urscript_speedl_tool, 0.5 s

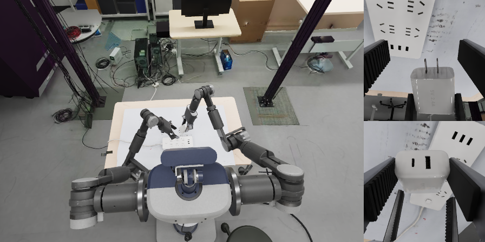R 16 1106 659, -21 98 -4, 39 4 -92, 48. L -42 1135 631, 48 87 12, -25 0 97, 67. Camera 1236, 0 84 54, 100 1 0

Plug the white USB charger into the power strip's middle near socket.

speedl(in_tool([-0.076, 0.036, 0.004, 0.49, 0.58, -1.14]), a=5) # right
rq_move(243) # right
speedl(in_tool([0.153, -0.018, -0.068, 0.56, 0.13, 1.12]), a=5) # left
rq_move(1) # left
